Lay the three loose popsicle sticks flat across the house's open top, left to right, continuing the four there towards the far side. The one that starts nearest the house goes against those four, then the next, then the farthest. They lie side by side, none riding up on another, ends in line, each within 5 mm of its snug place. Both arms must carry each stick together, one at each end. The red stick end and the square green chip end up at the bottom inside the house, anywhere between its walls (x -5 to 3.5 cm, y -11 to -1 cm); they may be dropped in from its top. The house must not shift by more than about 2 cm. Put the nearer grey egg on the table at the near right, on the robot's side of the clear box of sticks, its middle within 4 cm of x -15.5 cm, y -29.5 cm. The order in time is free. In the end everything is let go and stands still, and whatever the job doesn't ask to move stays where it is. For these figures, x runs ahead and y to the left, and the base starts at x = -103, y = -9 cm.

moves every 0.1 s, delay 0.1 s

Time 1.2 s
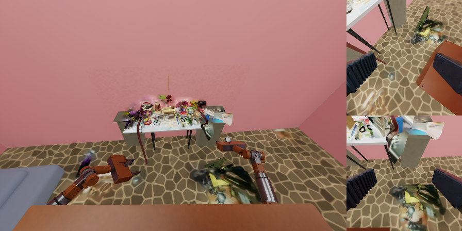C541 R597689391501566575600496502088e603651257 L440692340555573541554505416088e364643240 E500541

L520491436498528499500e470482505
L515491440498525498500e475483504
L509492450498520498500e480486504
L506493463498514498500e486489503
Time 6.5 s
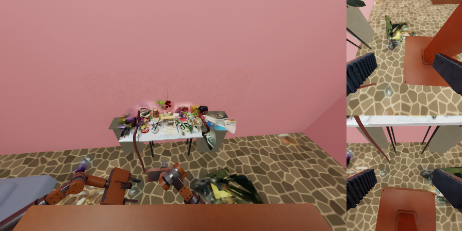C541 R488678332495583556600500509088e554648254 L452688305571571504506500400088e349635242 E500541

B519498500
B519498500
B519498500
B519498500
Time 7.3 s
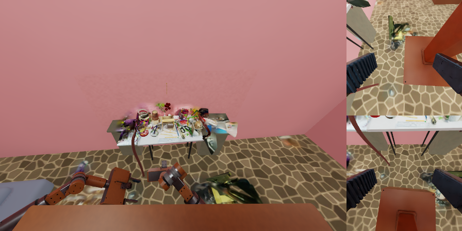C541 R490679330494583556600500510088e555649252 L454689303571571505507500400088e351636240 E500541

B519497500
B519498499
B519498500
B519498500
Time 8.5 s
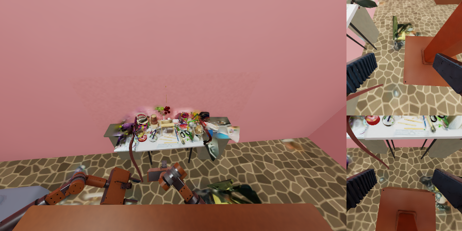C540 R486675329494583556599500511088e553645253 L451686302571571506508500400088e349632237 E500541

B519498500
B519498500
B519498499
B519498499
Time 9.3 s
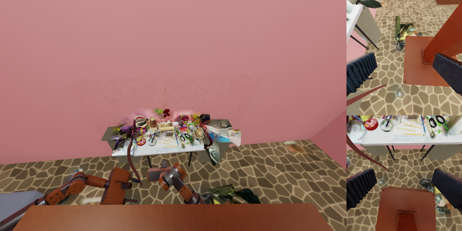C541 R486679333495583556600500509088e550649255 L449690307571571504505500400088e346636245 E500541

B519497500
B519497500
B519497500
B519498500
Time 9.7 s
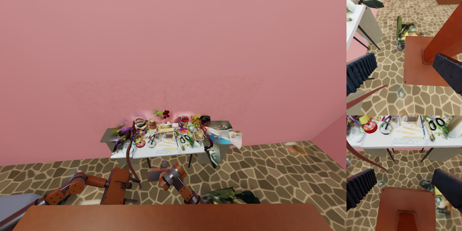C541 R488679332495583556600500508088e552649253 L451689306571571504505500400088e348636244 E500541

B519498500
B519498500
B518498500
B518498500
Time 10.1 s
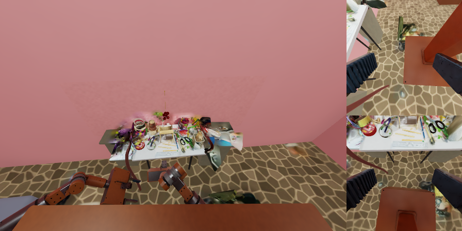C542 R490678331495583556600500509088e555648253 L454688305571571504506500400088e351635242 E500541

B518498500
B519498500
B519498500
B519497499
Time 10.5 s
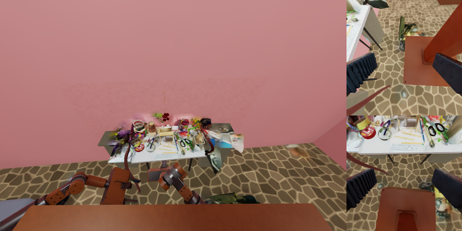C541 R490677332495583556600500510088e555647254 L453688305571571505506500400088e351634242 E500541

B519497499
B519497500
B519498500
B519498500
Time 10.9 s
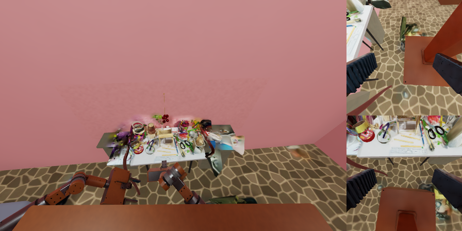C541 R486677334494583556600500510088e551647256 L450687307571571505507500400088e347634244 E500541

B519498500
B519498500
B519498500
B519498500
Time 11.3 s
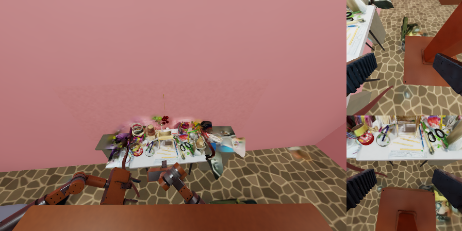C541 R488677330495583556600500510088e553647252 L452688304571571505506500400088e349634240 E500541

B519498500
B519498500
B519497500
B519497500
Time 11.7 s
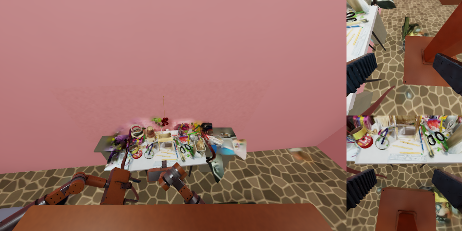C541 R489678331495583556600500509088e554648253 L453688305571571504506500400088e349635242 E500541

B519497500
B519498500
B519498500
B518498500
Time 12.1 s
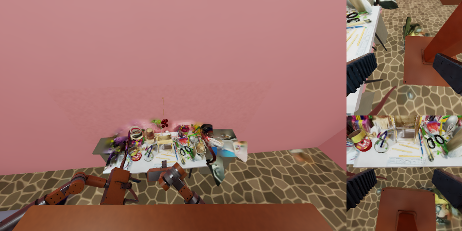C541 R489677333495583556600500509088e553647254 L452688306571571504506500400088e349634244 E500541

B518498499
B518498500
B519498500
B519498500
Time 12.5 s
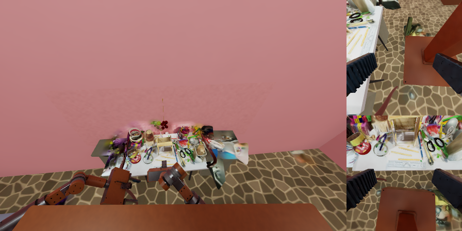C541 R488676331495583556600500509088e553646252 L452687304571571504506500400088e348633242 E500541

B519498500
B519497500
B519497500
B519497500
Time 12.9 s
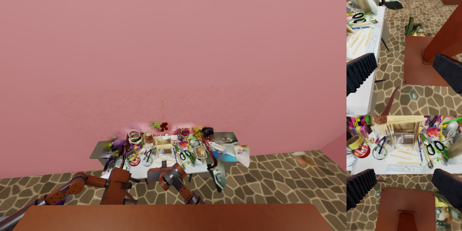C541 R489677331495583556600500509088e554647253 L453688305571571504506500400088e349634242 E500541

B519498500
B519498500
B519498500
B519498500
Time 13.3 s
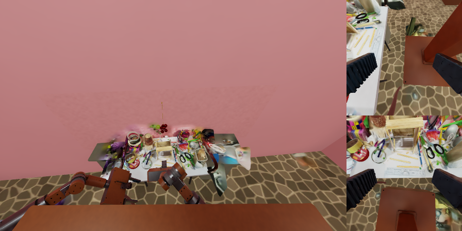C541 R488676331495583556600500509088e553646253 L452686305571571504505500400088e348633243 E500541

B519498499
B519498499
B519498500
B519498500
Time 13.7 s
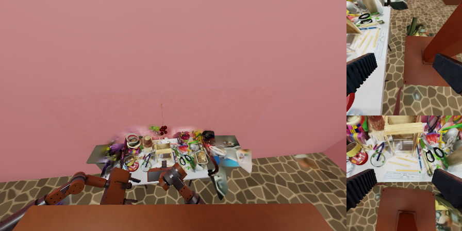C541 R487677332495583556600500509088e552647254 L451688305571571504506500400088e348634242 E500541

B519497500
B519497500
B519497500
B519498500
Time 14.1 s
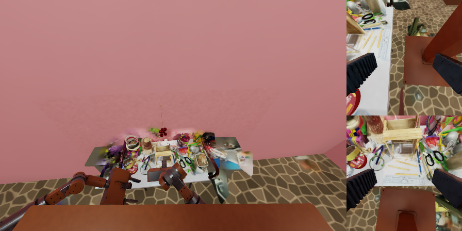C540 R490670333495583556600500509088e555641254 L453681306571571504506500400088e350628244 E500541

B519498500
B518498500
B518498500
B518498500
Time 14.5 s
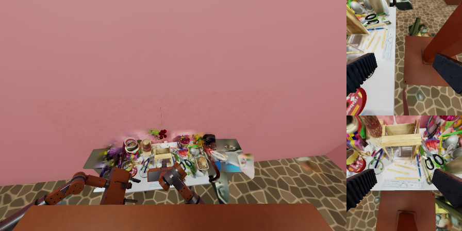C541 R485674335495583556600500509088e549644257 L448685309571571504506500400088e345631246 E500541

B519498500
B519498500
B519498500
B519498500
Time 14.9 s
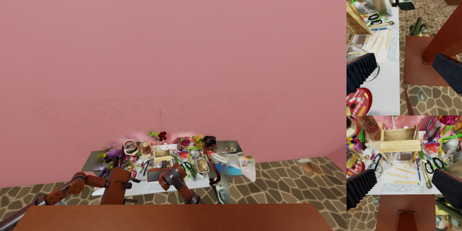C541 R490679332495583556600500509088e555649254 L454690306571571504506500400088e351636243 E500541

B519497500
B519497500
B519497499
B519498500
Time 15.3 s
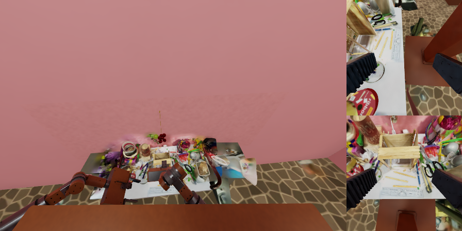C540 R489678329494583556599500511088e555648252 L453689302571571505508500400088e351635237 E500541

B519498500
B519498500
B519498500
B519498500
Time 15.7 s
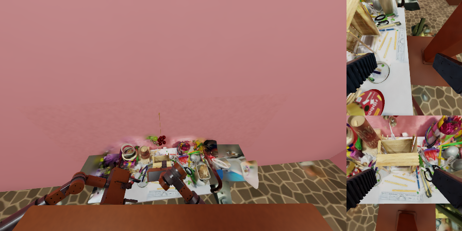C541 R491681332495583556600500509088e556651254 L454691306571571504506500400088e351638243 E500541

B519498500
B519498500
B519497500
B519497500
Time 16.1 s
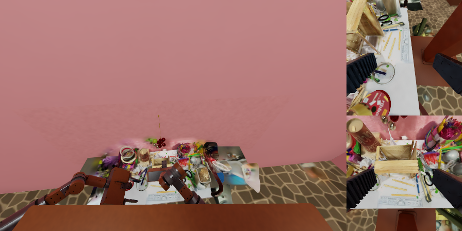C541 R487676334495583556600500509088e552647256 L450687308571571504506500400088e347633246 E500541

B519497499
B519498499
B519498500
B519498500
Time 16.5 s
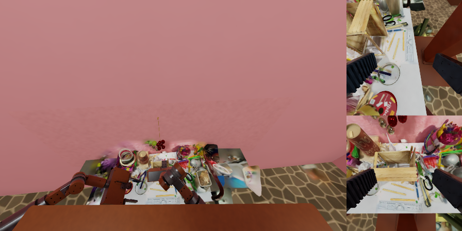C541 R488677334495583556600500509088e553647255 L451688307571571504506500400088e348634245 E500541

B518498500
B518498500
B518498500
B519498500
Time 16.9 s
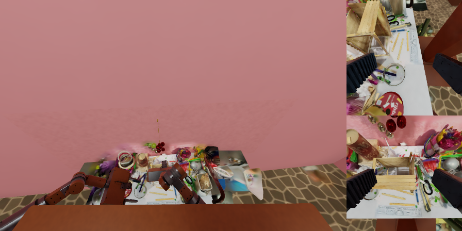C541 R488672336495583556600500509088e553643258 L451683309571571504506500400088e348630247 E500541

B519498500
B514498500
B509498500
hold
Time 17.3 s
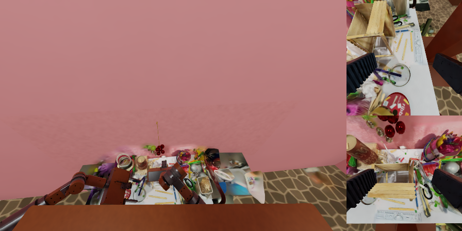C541 R487675331494583556599500510088e552646253 L450686304571571505507500400088e348632240 E500541

hold
hold
hold
R500503504500501500462
R500506507499501500462
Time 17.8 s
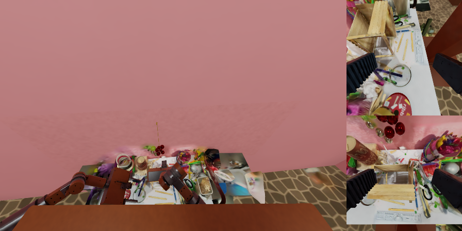C541 R488679329495583556600500509083e553649251 L451690302571571504506500400088e348636239 E500541

R501508508498500500472
R501508509499499501485
R501507508499500501495
R501508508
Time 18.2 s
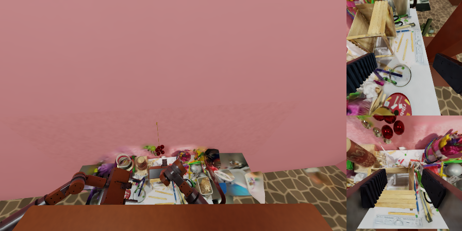C541 R488682332494584554600501509053e553649253 L451690302571571504506500400088e348636239 E500541

R500507508498500500500
R501507508
R501507509499499501500
R500507508498499501500
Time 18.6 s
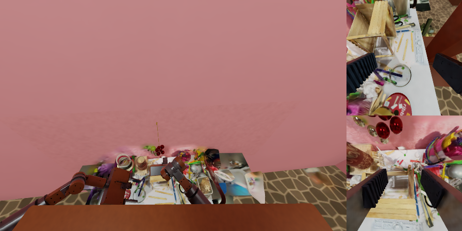C541 R488685336494585552600502509051e553649255 L451690302571571504506500400088e348636239 E500541

R501507509
R501507509499500501500
R501507508
R501507509498500500500
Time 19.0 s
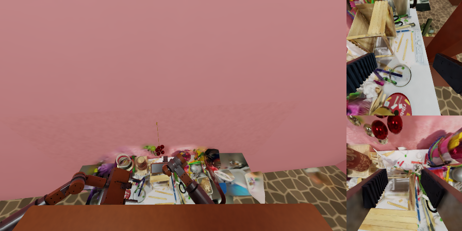C541 R488688339492586550600504509051e554648258 L451690302571571504506500400088e348636239 E500541

R501507508
R501507509498500501500
R501508508
R501508508499499501500
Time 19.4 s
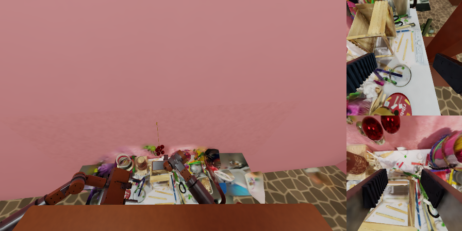C541 R488692343491587548599505509051e554647261 L451690302571571504506500400088e348636239 E500541

R500508507498499501500
R502508508
R501508508499499500500
R500508507498499500500
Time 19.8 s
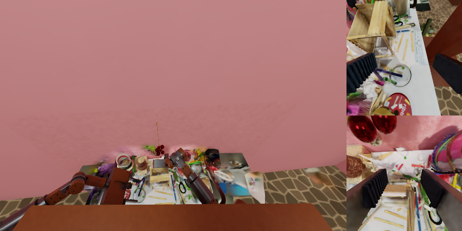C541 R488695346490588546599506510051e554647263 L451690302571571504506500400088e348636239 E500541

R501508508
R501508508499499501500
R501508507498499501500
R502508507
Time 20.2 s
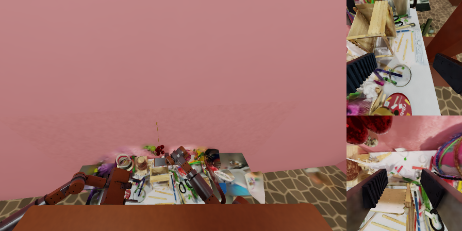C541 R488699349489589544599507511051e555646266 L451690302571571504506500400088e348636239 E500541

R501508508499499500500
R501508507
R502508507499500500500
R501508507498500501500
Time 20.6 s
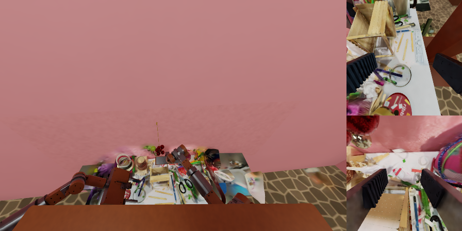C541 R489702352488590542599508511051e555645269 L451690302571571504506500400088e348636239 E500541

R501508508
R502508508
R502509506
R501509506500499500500
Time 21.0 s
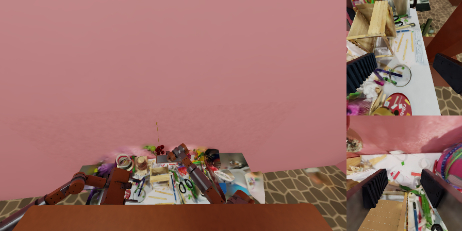C541 R489706356487590541599509511051e555644271 L451690302571571504506500400088e348636239 E500541

R501509507500499499500
R501509506
R501509506502500499500
R501509506502500498500
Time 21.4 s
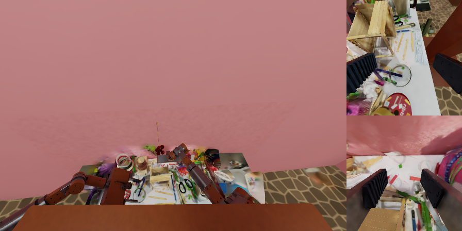C541 R490710359488590541599508512051e555643273 L451690302571571504506500400088e348636239 E500541

R501506503
R501504503501500499500
R501506504502500499500
R501506503
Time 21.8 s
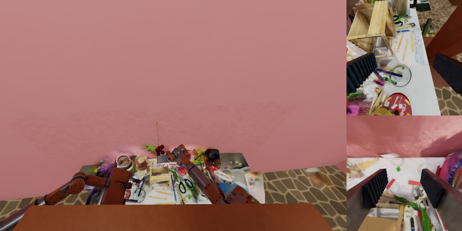C541 R490712360489590543599506512051e554643274 L451690302571571504506500400088e348636239 E500541

R500505503501501498500
R500505504
R499504503501500499500
R500504503502500498500
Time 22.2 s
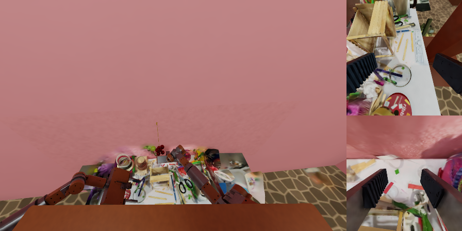C541 R490714362492589545599503512051e553642275 L451690302571571504506500400088e348636239 E500541

R500504503
R499503503
R499503503501500499500
R499503503
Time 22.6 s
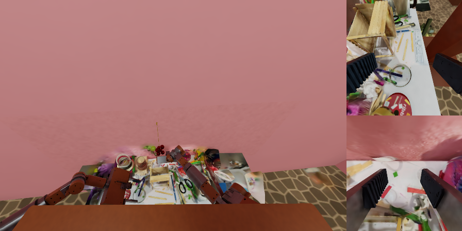C541 R490716363493588546599501512051e552641276 L451690302571571504506500400088e348636239 E500541

R499503503502500499500
R500501502
R500502501
R499503503
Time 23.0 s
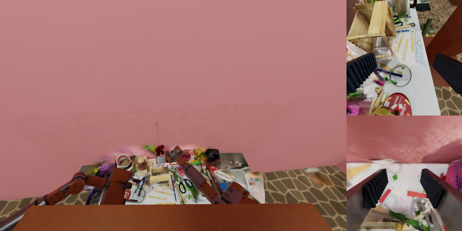C541 R490717365494587548599500512051e552640277 L451690302571571504506500400088e348636239 E500541

R499504503501499500500
R499502504
R500503503501500499500
R499502501
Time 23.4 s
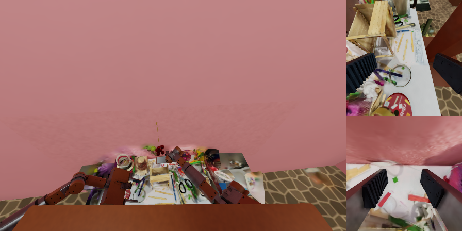C541 R489718366494587549599500512051e551640277 L451690302571571504506500400088e348636239 E500541

hold
hold
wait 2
R500503500
R499504500
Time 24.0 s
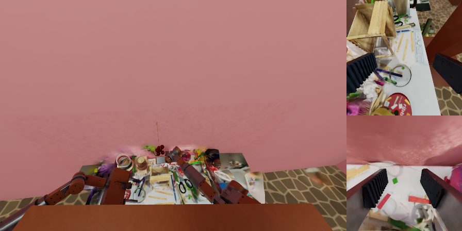C541 R489719366495587550599499512051e551639278 L451690302571571504506500400088e348636239 E500541

R499505500
R499503500
R500503499
R500503500
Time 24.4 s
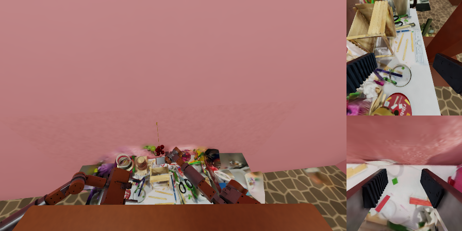C541 R489720366495587550599499512051e550639278 L451690302571571504506500400088e348636239 E500541

R500504500
R500504500
R501502500500500500495
R501501500500500500495
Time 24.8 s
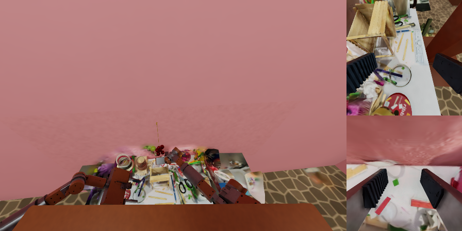C541 R488721367494586550599499512050e550638278 L451690302571571504506500400088e348636239 E500541

R500501500500500500492
R500500500500500500492
R500500500500500500492
R500500500500500500492
